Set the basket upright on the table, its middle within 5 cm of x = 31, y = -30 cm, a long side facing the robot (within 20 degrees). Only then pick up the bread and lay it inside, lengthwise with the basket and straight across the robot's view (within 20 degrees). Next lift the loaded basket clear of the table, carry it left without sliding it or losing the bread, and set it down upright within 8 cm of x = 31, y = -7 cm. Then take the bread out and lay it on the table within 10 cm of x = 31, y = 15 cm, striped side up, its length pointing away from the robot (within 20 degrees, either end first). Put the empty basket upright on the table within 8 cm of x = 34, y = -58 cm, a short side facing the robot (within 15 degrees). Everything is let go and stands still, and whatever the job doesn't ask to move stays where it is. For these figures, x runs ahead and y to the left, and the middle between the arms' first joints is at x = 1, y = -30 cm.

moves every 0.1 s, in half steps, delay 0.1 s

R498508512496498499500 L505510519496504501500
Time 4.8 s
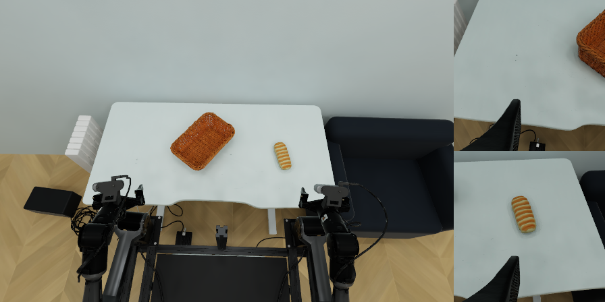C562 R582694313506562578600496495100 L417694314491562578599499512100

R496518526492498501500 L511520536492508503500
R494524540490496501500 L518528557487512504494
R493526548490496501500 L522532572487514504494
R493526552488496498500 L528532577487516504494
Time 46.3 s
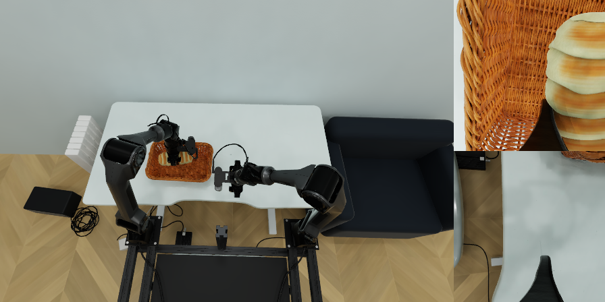C562 R509736337482596523498477597054 L448741366501600499510499401054

hold
hold
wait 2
L482498500500490500490
L464494499500478500490
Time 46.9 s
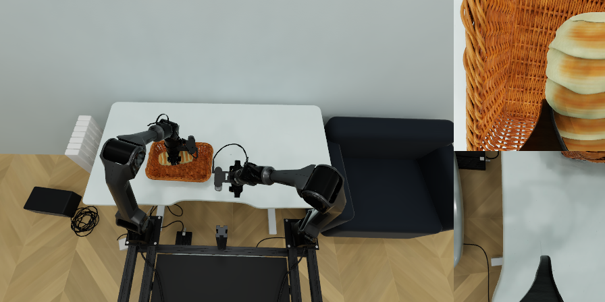C562 R509736337482596523498477597054 L448741366501600499511499401054

L442494498500464500490
L430496494498458502490
R478500501 L426496492498454502490
R455498502 L427496490498454502490
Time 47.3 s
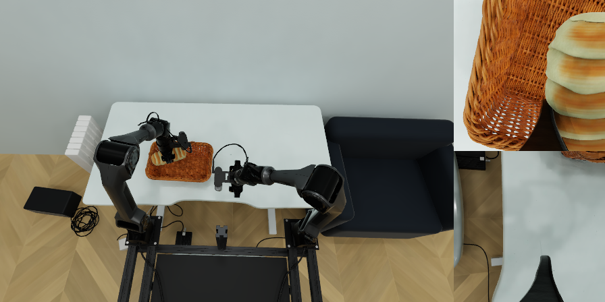C562 R509736337482596523498477597054 L439739367501600500530500405054

R431496504 L427496490498454500490
R415498502500502500500 L425496490496454499490
R411500502500502498505 L425498490496452499490
R411502502500502498505 L424500492496452499490
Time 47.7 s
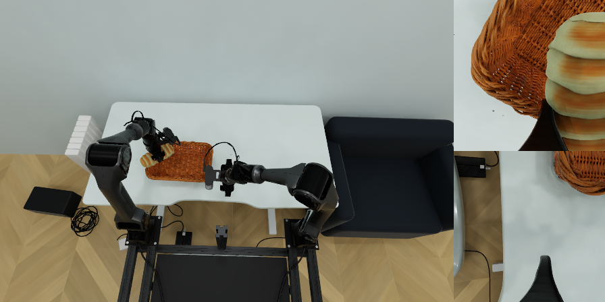C562 R499735338481596522500477597055 L426737367501600501555500417054

R413504502500500498505 L424502493498454500490
R413504502 L424502495500454500490
R411506500 L421504499500454500490
R411506500 L421506499500454500490
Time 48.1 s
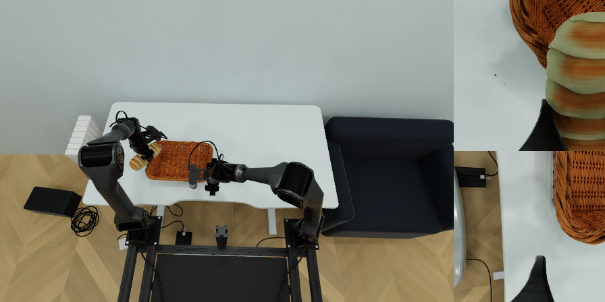C562 R484735339482596523500477597061 L412737366501600500576500435054

R411506500500502498500 L421510499498452500490
R411506500 L424516497496452499490
R411508498 L430532496496454499490
R414510496 L434544497498454500490
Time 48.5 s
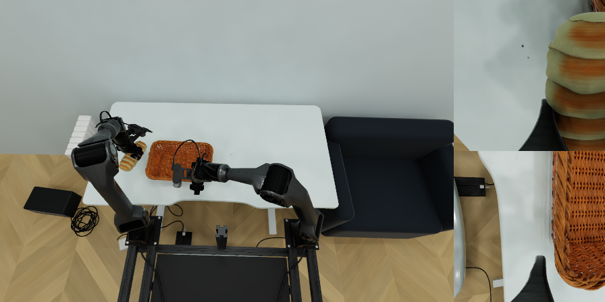C562 R471735339482596523500477597061 L400737366500600501589500455054

R414512496 L448562499498458500490
R414512496 L457574504500462500490
R420512495500502498500 L464582509502466500490
R430510492 L470582510504470501490
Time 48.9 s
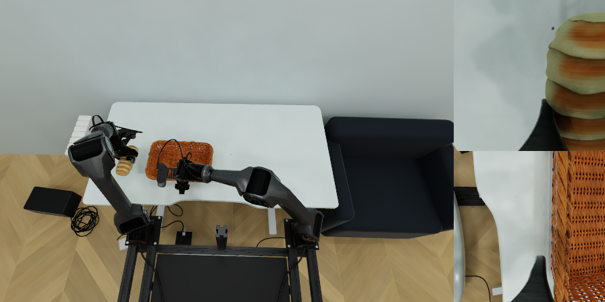C562 R455737340483596524501476597061 L390747364501600498598499481054

R455510492 L479560509504480501490
R479508493 L485552508504488503490
R493506493 L489550507502492502490
R495506493 L491550507502492500490
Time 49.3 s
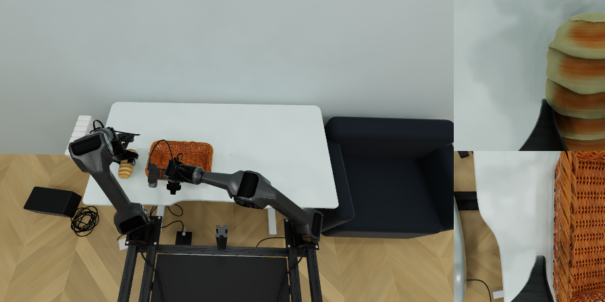C562 R449738340484596524501476597061 L387756364501600498600499493054

R493504495 L491544505502494500490
R493504495 L491538505
R495504493 L495532505
R497502495 L497530506
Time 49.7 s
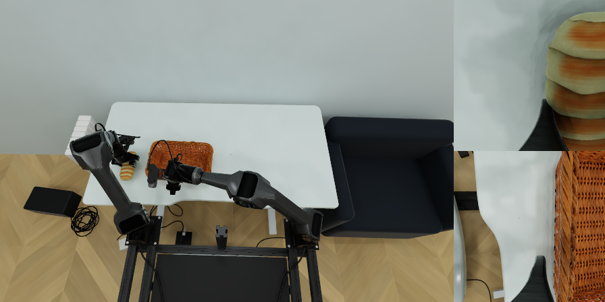C562 R448738340484596524501476597061 L387762364501600498600499496054

L497528506
L497528506
L497528506
L497524504
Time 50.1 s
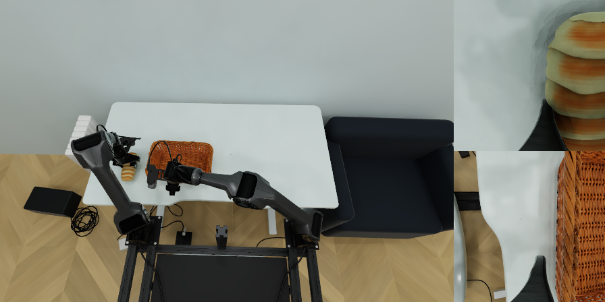C562 R448738339484596524501476597061 L386765365501600498600499496054

L497516504
L497512504
L498510502
L498510502
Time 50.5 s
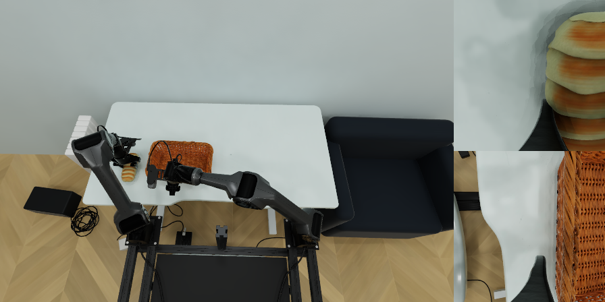C562 R448738339484596524501476597061 L386766365501600499600499496054

L498510502
L500508502
L500506500
hold
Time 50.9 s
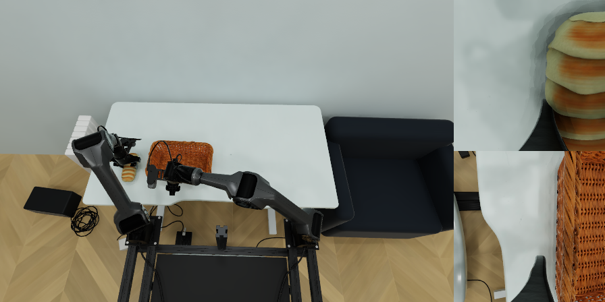C562 R448738339484596524501476597061 L386767365501600499600499496054

hold
hold
hold
R502512502 L500500500500500500533
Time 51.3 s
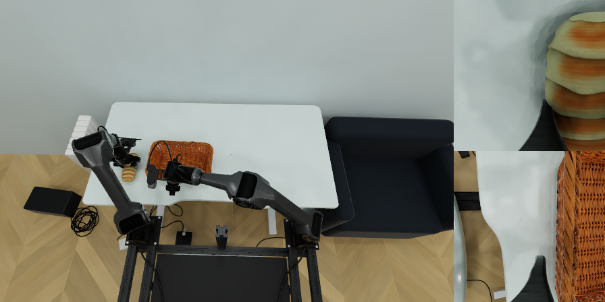C562 R448738339484596524501476597061 L386768365501600500600499496054

R501524506 L500500498500500500533
R501538510 L500500498500500500521
R502550514
R502552516500500500494 L500470498
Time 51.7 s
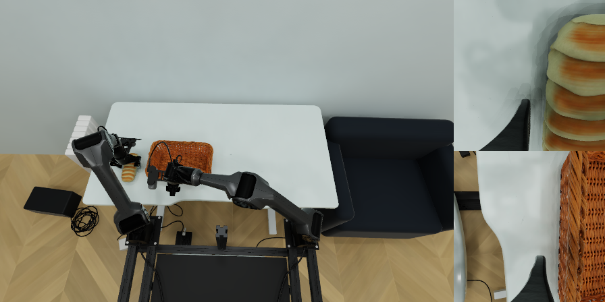C562 R448741339484596523500476597061 L386768365501600500600499496085

R503552521500500500494 L502440498
R503536519 L500440498
R502532516 L503430494
R500530514 L503422494
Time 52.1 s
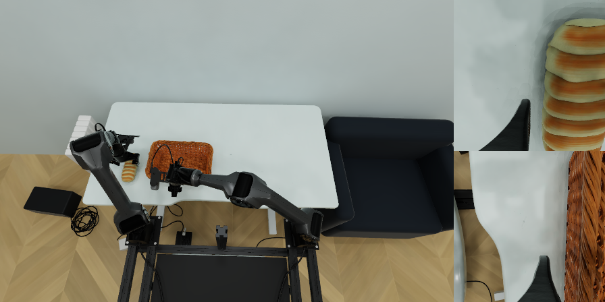C562 R448749341485596523501477597056 L385761366500600501600500497085

R500534514 L503410494
R502536516502500502494 L502404498
R502534516502500502494 L502402500
R502526516 L502426498
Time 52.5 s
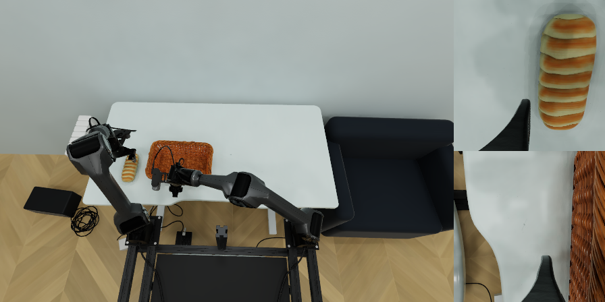C562 R448754342484596522501477597051 L385748366500600500600500497085

R502516512502500500460 L502456498
R503508510502500500460 L502478498
R501502510502498502466 L502486498
R501502508502498502485 L502488500
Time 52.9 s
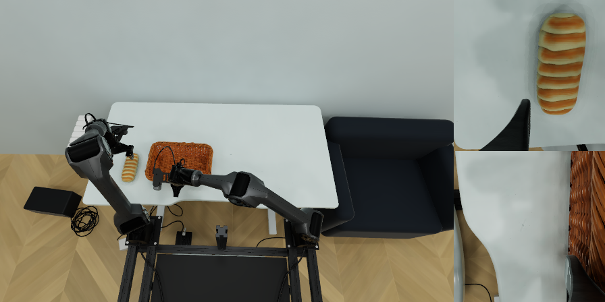C562 R448756343485596522501478597014 L385742366500600500600500497085

R501504506502498500488 L502488500
R499502506502500502488 L502488500
R499502504502500502488 L500490502
R499486504 L500494502
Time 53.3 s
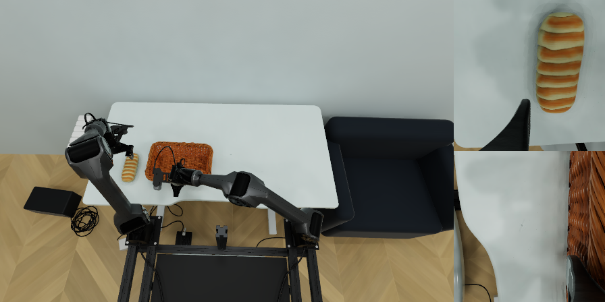C562 R448756343484596523501477597013 L386741366500600500600500497085

R501472504
R501458504
R501446504
R500438502
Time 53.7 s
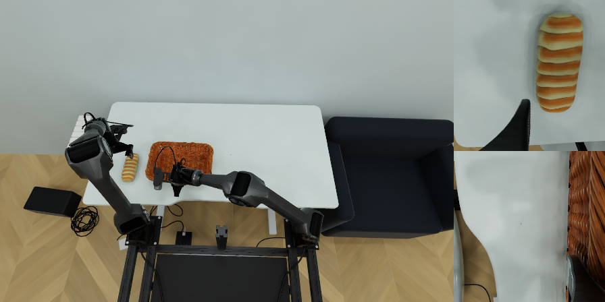C562 R449755343484596523501477597013 L386740366500600500600500497085

R496438501
R494446501
R494450501
R492448501
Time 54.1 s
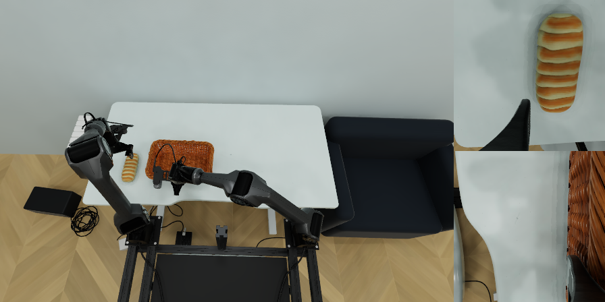C562 R450752343485596523501477597013 L386740366500600500600500497085

R492446501
R492444501
R492444501
R492450501
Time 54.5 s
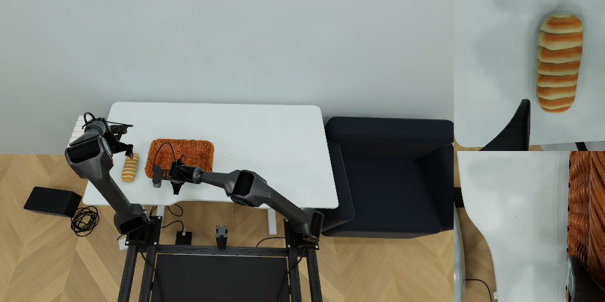C562 R450749343486596522501477597013 L386740366500600500600500497085

R492456501
R492460501
R492462501
R492468501
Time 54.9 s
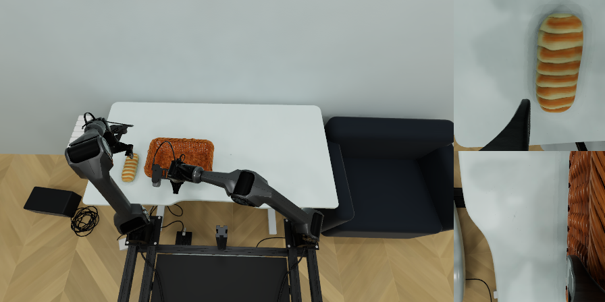C562 R450746344485596523501477597013 L386740366500600500600500497085

R494480499
R498494498
hold
hold
